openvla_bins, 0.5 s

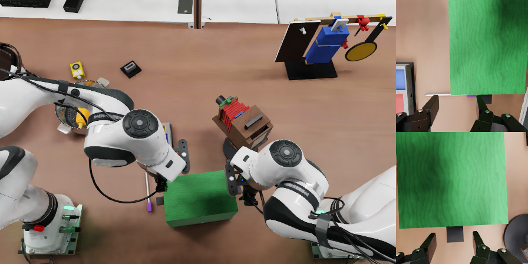R 146 196 926, -15 42 89, -13 -90 41, 56. L -111 145 871, 3 45 89, 13 88 -45, 56. Camera 1105, 1 -42 -91

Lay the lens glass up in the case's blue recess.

132 114 103 128 127 127 45 145 90 146 118 143 138 158
